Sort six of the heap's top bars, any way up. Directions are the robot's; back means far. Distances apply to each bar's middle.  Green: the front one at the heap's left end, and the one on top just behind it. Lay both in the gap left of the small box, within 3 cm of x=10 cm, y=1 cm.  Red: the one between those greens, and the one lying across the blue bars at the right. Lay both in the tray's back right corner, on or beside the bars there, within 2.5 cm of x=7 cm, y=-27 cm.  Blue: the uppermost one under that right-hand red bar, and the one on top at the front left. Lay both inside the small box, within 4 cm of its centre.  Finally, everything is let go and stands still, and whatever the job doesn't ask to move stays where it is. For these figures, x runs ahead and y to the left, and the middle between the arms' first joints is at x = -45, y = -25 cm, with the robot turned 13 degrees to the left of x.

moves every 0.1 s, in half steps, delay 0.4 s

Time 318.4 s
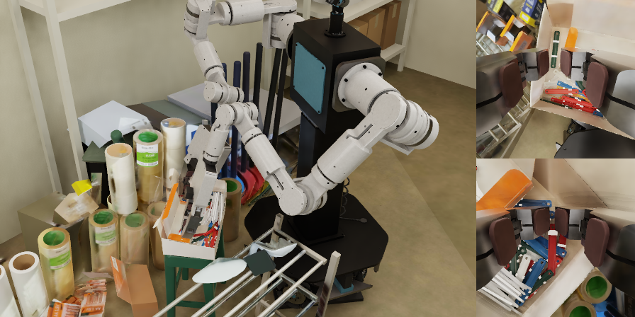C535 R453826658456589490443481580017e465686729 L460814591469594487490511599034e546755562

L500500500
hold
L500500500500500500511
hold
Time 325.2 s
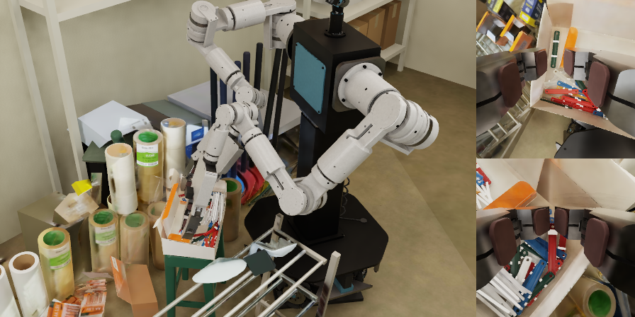C535 R454822657440577480445478580017e468690722 L460814591469594487490511599032e546755562

L500500500500500500511
hold
hold
L500500500500500500511
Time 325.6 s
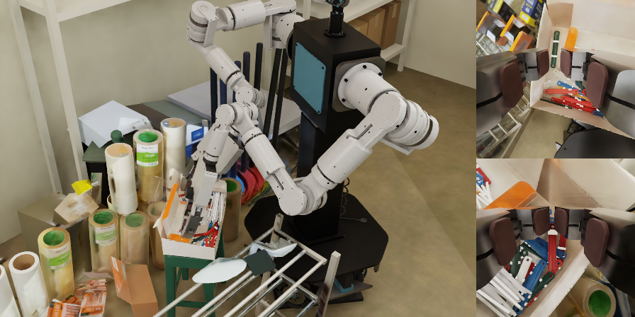C535 R454822657440577480445478580017e468690722 L460814591469594487490510599034e546755562

hold
hold
L500500500500500500511
L500500500
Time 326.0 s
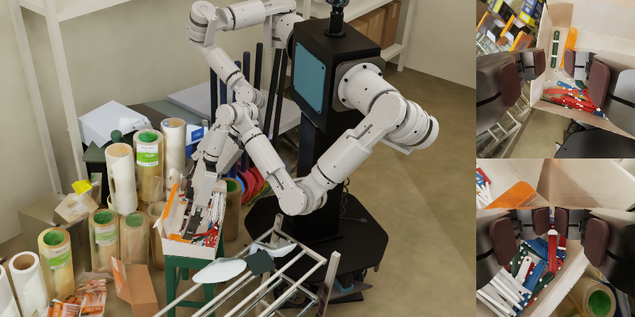C535 R454822657440577480445478580017e468690722 L460814591469594487490511599038e546755562

hold
L500502500500500500512
hold
hold
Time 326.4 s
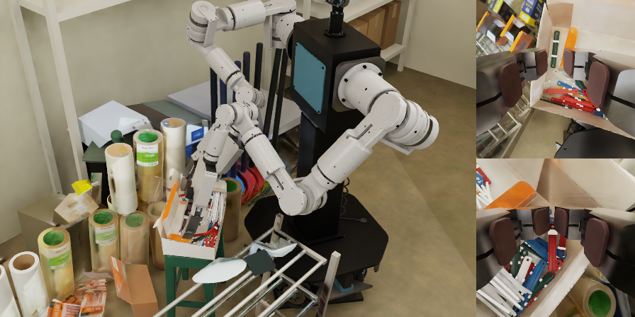C535 R454822657440577480445478580017e468690722 L460814591469594487490510599031e546755562

L502500501500500500511
hold
hold
L500500500500500500511
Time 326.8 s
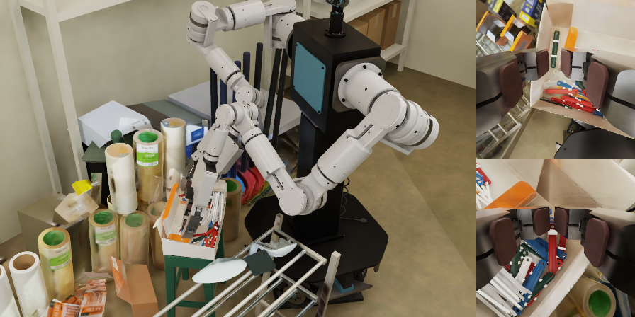C535 R454822657440577480445478580017e468690722 L460814591469594487490510599035e546755562

hold
hold
L500500500500500500511
hold
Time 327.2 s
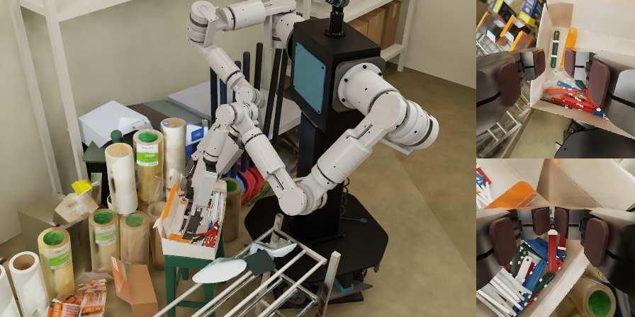C535 R454822657440577480445478580017e468690722 L460814591469594487490510599039e546755562

hold
L500500500500500500511
hold
hold
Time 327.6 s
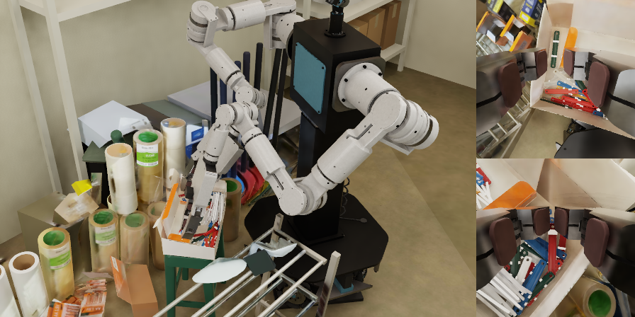C535 R454822657440577480445478580017e468690722 L460814591469594487490510599032e546755562

R499494497500492500500 L500500500500500500511
R498486493501486498500
R496482494501484498500
R495486496498488499500e486488531 L501500498500500500511
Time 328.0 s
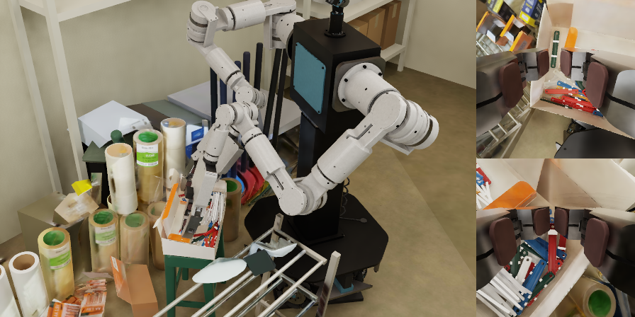C535 R454822657440577480445478580017e468690723 L460814591469594487490510599034e546755562

R497490490501480498500e482480542
R501492485506468496500
R497488486508466495500 L500500500500500500511
R495488490507470494500
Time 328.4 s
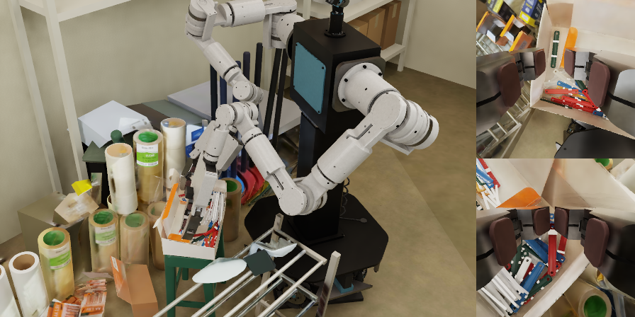C535 R454819656442578474437478575017e466686727 L460814591469594487490510599038e546755562

R500492489507462498500
R505498491510452502500 L500500500500500500512
R507500492513450500500e507440532
R505498493513456500500e514440520
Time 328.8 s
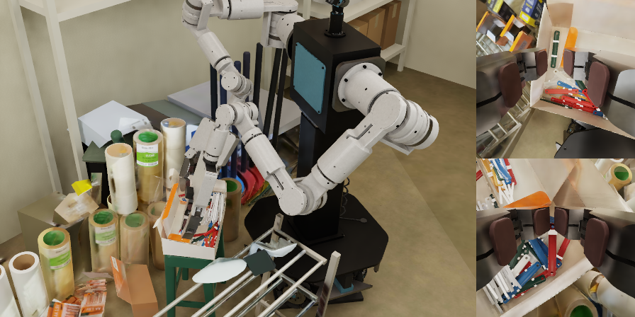C535 R455817652452581466421478557017e463678737 L460814591469594487490511599031e546755562

R499502496510448512500 L500500500500500500511
R502512501510438521500
R500500500500500500500
R500500500500500500500 L500500500500500500511
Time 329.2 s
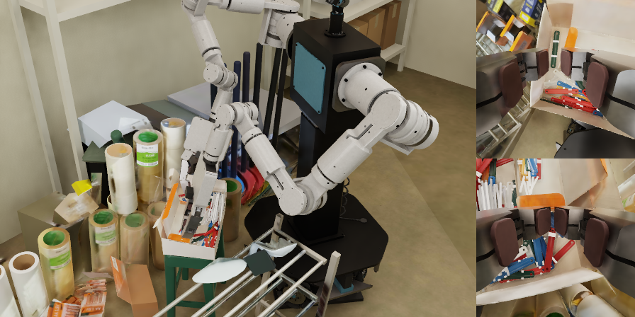C535 R457817650467585458406475523017e463668746 L460814591469594487490510599035e546755562

R510504495502480505500
R498504506501494503500
L500500500500500500511
hold
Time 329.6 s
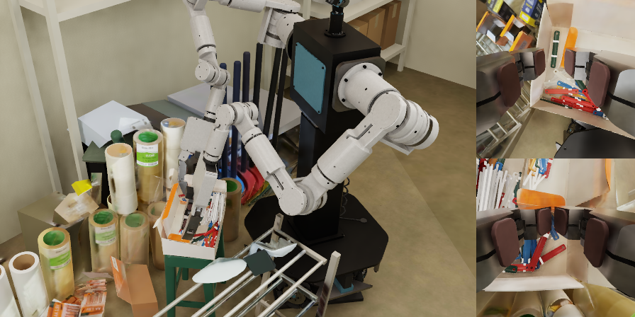C535 R457818649471584455405468501017e464663748 L460814591469594487490511599039e546755562

hold
L500500500500500500511
hold
hold
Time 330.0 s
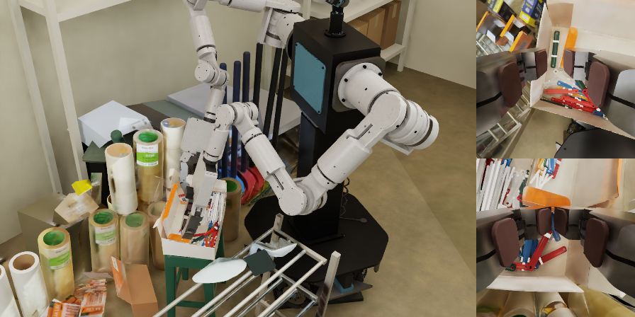C535 R457818649472584454406466495017e464663748 L460814591469594487490511599032e546755562

L500500500500500500511
hold
hold
L500500500500500500511
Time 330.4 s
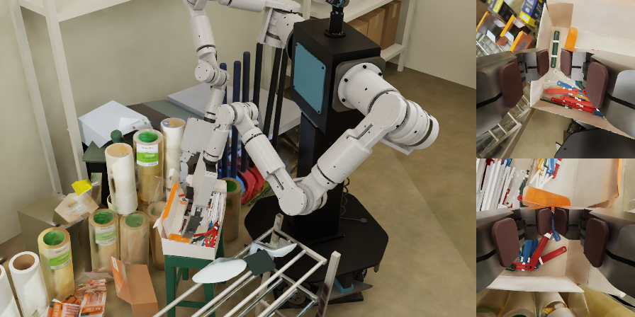C535 R458818649472584454406466495017e464663748 L460814591469594487490511599034e546755562

hold
hold
L500500500500500500511
hold
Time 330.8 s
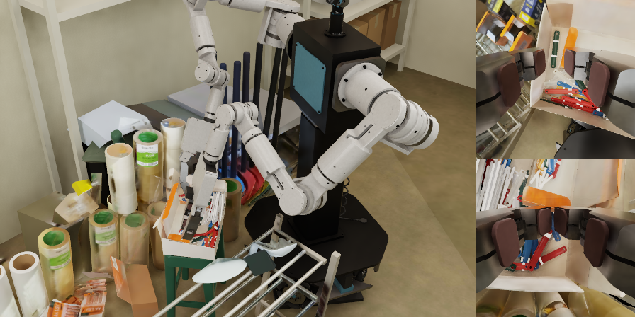C535 R458818649472584454406466495017e464663748 L460814591469594487490510599038e546755562

hold
L500500500500500500512
hold
hold
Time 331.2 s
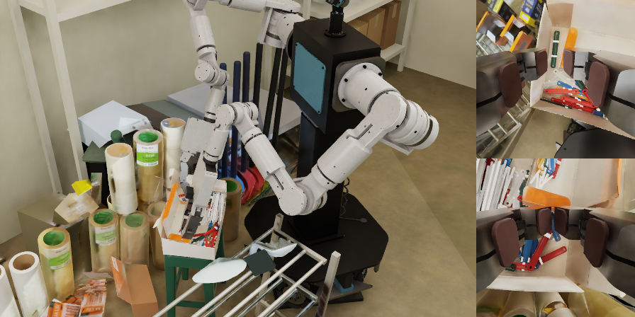C535 R458818649472584454406466495017e464663748 L460814591469594487490510599031e546755562

L500500500500500500510
hold
hold
L500500500500500500512
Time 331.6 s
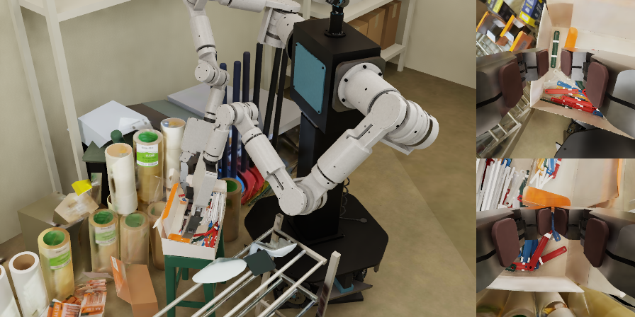C535 R458818649472584454406466495017e464663748 L460814591469594487490510599035e546755562

hold
hold
L500500500500500500511
hold
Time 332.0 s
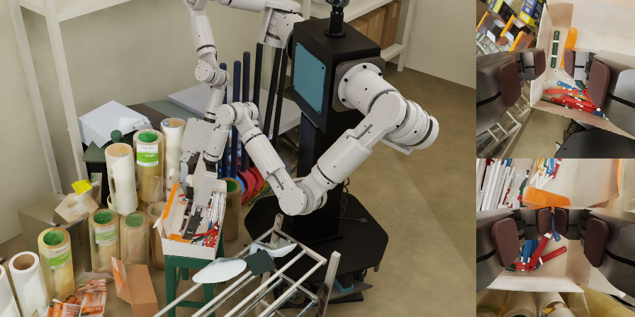C535 R458818649472584454406466495017e464663748 L460814591469594487490510599038e546755562

hold
L500500500500500500511
hold
hold
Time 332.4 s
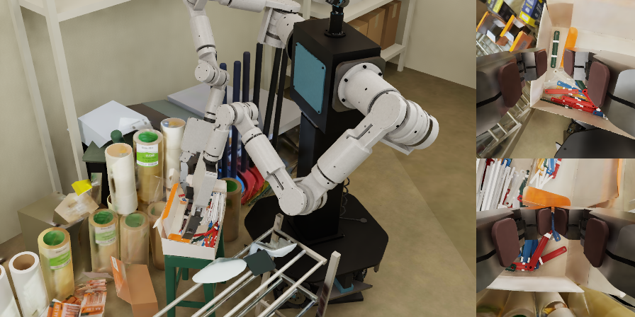C535 R458818649472584454406466495017e464663748 L460814591469594487490510599033e546755562

L500500500500500500511
hold
hold
L500500500500500500511
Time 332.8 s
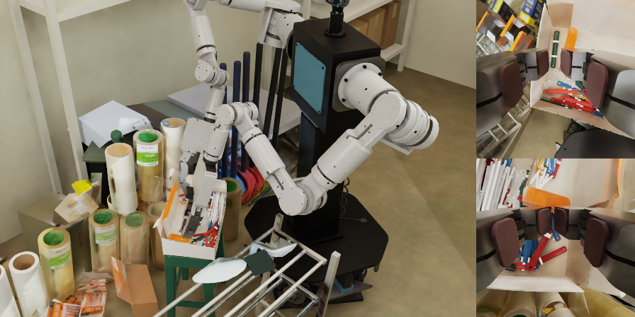C535 R458818649472584454406466495017e464663748 L460814591469594487490510599035e546755562

hold
hold
L500500500500500500511
hold
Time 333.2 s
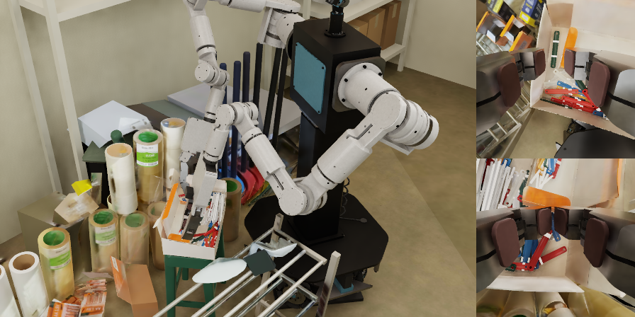C535 R458818649472584454406466495017e464663748 L460814591469594487490510599038e546755562

hold
L499500502500500500511
hold
hold
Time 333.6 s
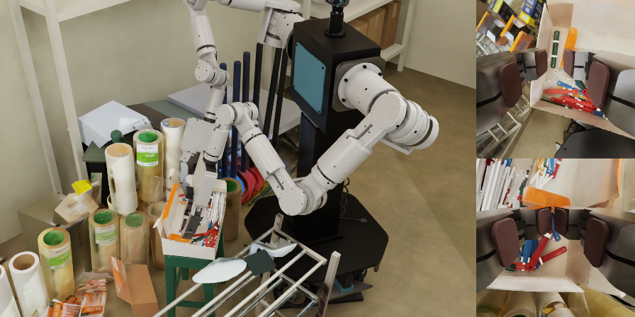C535 R458818649472584454406466495017e464663748 L460814591469594487490510599032e546755562

L500500500500500500512
hold
hold
L501500498500500500511
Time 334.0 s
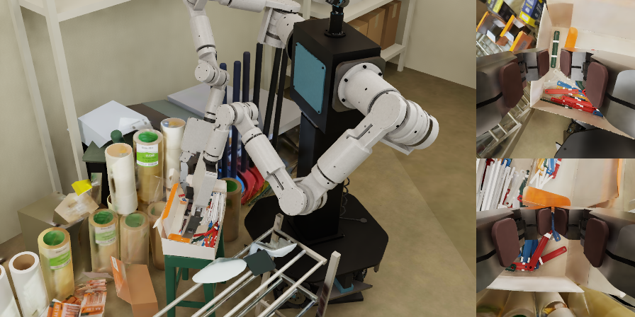C535 R458818649472584454406466495017e464663748 L460814591469594487490510599034e546755562

hold
hold
L500500500500500500511
hold
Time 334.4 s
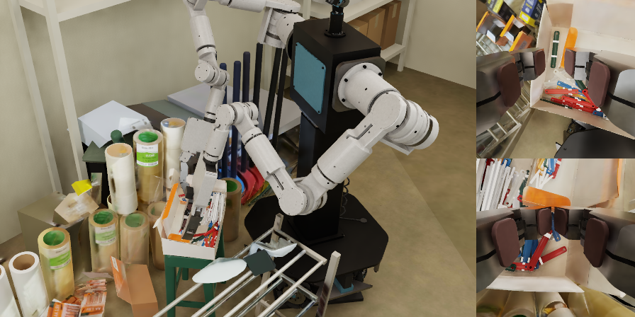C535 R458818649472584454406466495017e464663748 L460814591469594487490510599039e546755562

hold
L500500500500500500511
hold
hold
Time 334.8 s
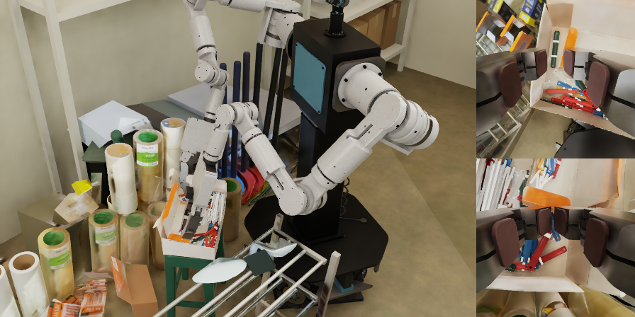C535 R458818649472584454406466495017e464663748 L460814591469594487490510599032e546755562

L500500500500500500511
hold
hold
L500500500500500500511
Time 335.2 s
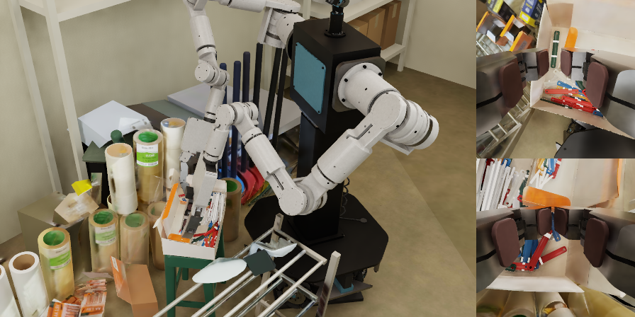C535 R458818649472584454406466495017e464663748 L460814591469594487490510599035e546755562

hold
hold
L500500500500500500511
hold
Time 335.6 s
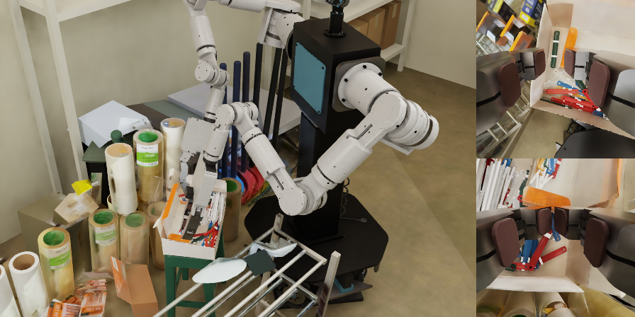C535 R458818649472584454406466495017e464663748 L460814591469594487490510599038e546755562

hold
L500500500500500500511
hold
hold
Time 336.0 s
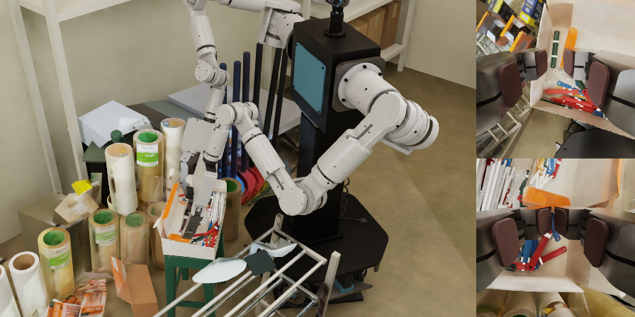C535 R458818649472584454406466495017e464663748 L460814591469594487490510599032e546755562

L500500500500500500512
hold
hold
L500500500500500500510
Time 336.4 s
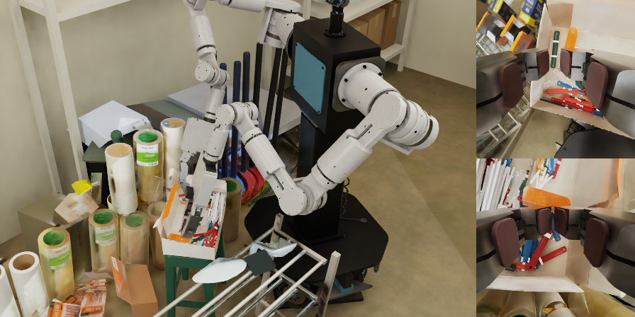C535 R458818649472584454406466495017e464663748 L460814591469594487490510599034e546755562

hold
hold
L500500500500500500512
hold
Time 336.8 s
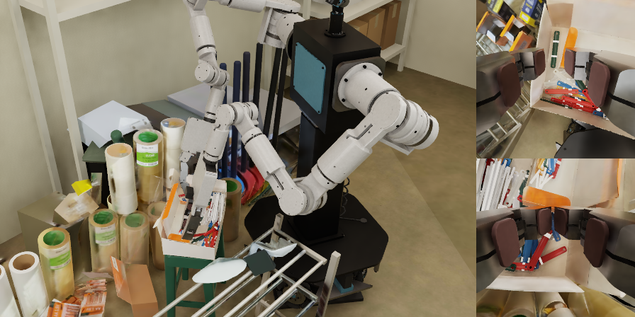C535 R458818649472584454406466495017e464663748 L460814591469594487490510599038e546755562

hold
L500500500500500500510
hold
hold
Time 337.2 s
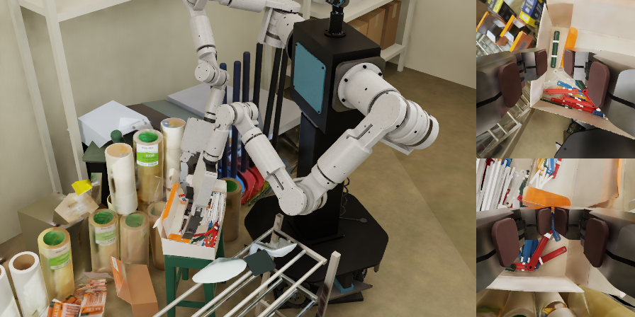C535 R458818649472584454406466495017e464663748 L460814591469594487490510599033e546755562

L500500500500500500512
hold
hold
L500500500500500500510
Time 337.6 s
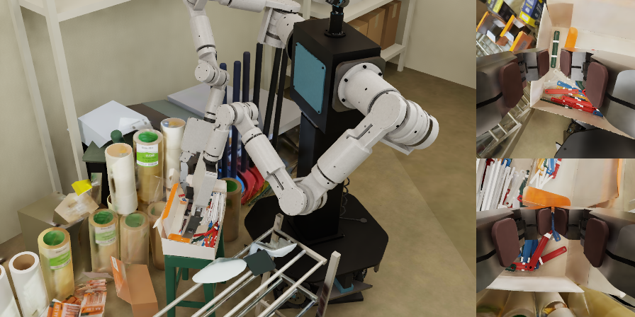C535 R458818649472584454406466495017e464663748 L460814591469594487490510599034e546755562

hold
hold
L500500500500500500512
hold
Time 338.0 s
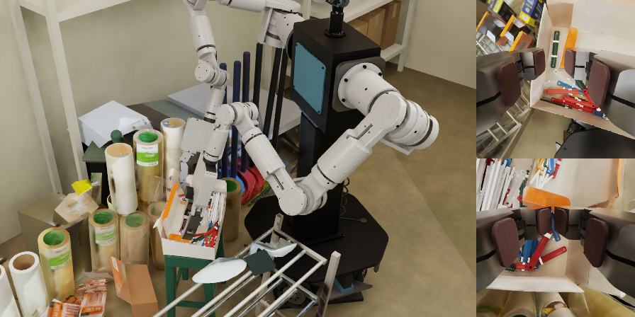C535 R458818649472584454406466495017e464663748 L460814591469594487490510599038e546755562

hold
R502502513508514507500 L500500500500500500511
R505506527515530516500
R519512528518534520500
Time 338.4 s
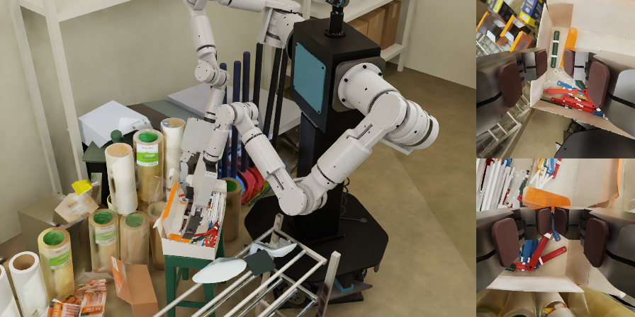C535 R458818649472584454406466495017e464664747 L460814591469594487490510599033e546755562

R521516531520538520500 L500500500500500500511
R517522523518530515500
R514526514514520509500e518574439
R505514508507510505500e499554480 L500500500500500500511
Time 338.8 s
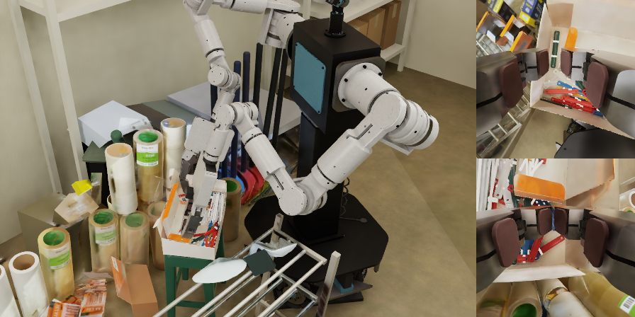C535 R456819654459584466409459508017e466667737 L460814591469594487490510599035e546755562

R508508501
hold
L500500500500500500511
hold
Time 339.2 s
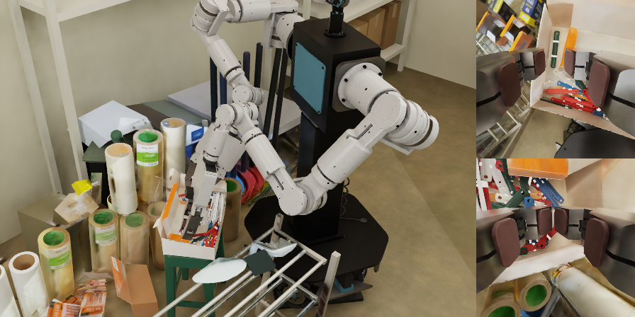C535 R459823659446582485417449521017e473677717 L460814591469594487490510599038e546755562

hold
L500500500500500500511
hold
hold
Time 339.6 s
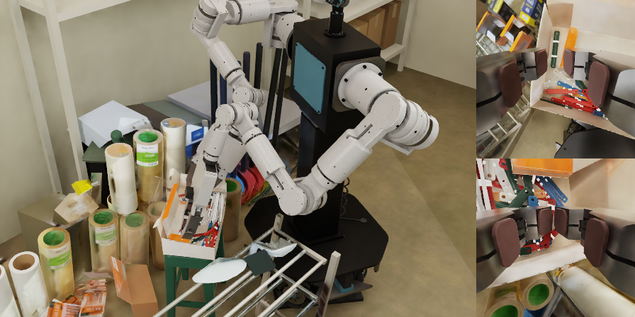C535 R459824659446583485417449521017e473679717 L460814591469594487490510599032e546755562

L500500500500500500511
hold
hold
L500500500500500500512
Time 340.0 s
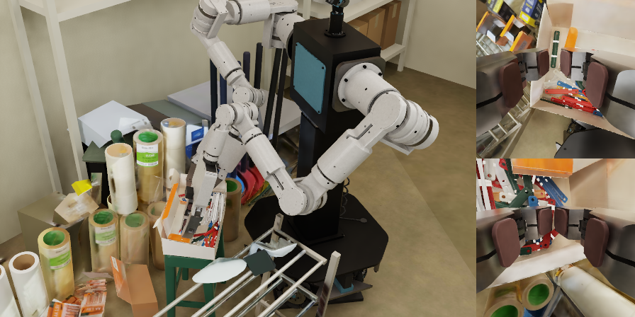C535 R459824659446583485417449521017e473679717 L460814591469594487490510599034e546755562

hold
hold
L499500497500500500510
hold
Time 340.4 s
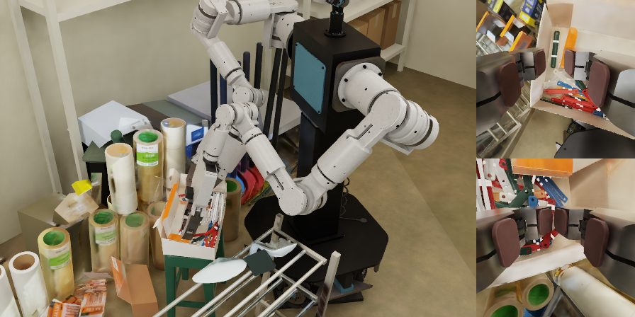C535 R459824659446583485417449521017e473679717 L460814591469594487490510599038e546755562

hold
L500500500498500499512
hold
hold
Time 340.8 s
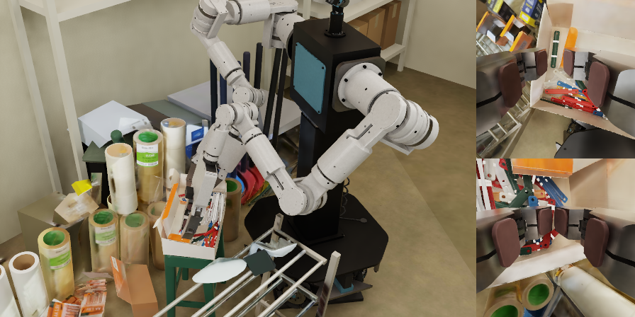C535 R459824659446583485417449521017e473679717 L460814591469594487490510599032e546755562

L502500501500500500510
hold
hold
L500500500502500501511
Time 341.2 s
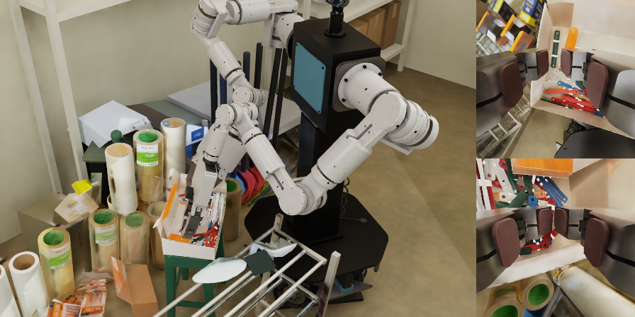C535 R459824659446583485417449521017e473679717 L460814591470594487490511599035e546755562

hold
hold
L500500500500500500511
hold
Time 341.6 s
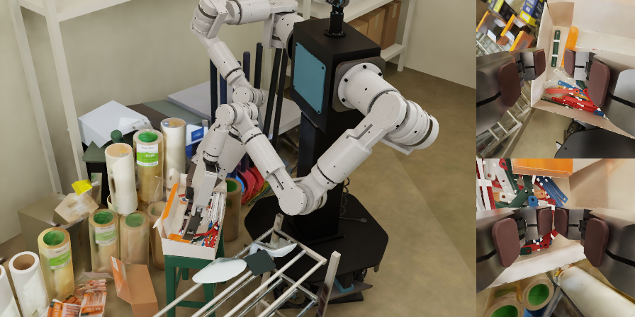C535 R459824659446583485417449521017e473679717 L460814591470594486490511599038e546755562

hold
L500500500500500500511
hold
hold
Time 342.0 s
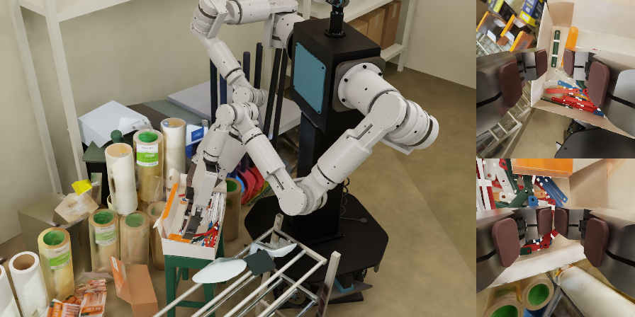C535 R459824659446583485417449521017e473679717 L460814591469594487490511599032e546755562

L499500502500500500511
hold
hold
L500500500500500500511
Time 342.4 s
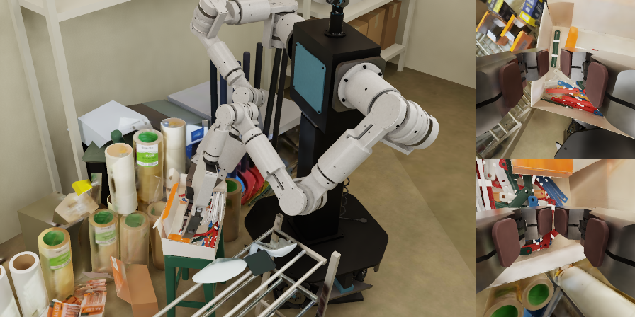C535 R459824659446583485417449521017e473679717 L460814591469594487490511599034e546755562

hold
hold
L498500499500500500511
hold
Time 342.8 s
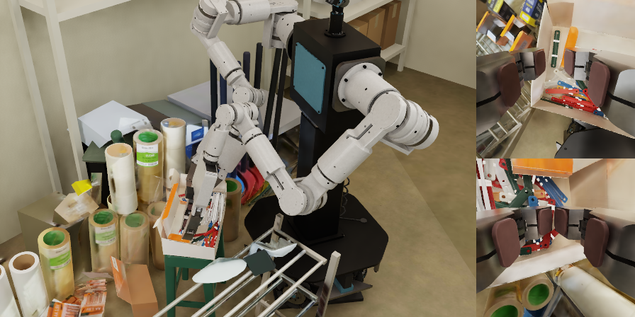C535 R459824659446583485417449521017e473679717 L460814591469594487490511599038e546755562

hold
L500500500500500500511
hold
hold
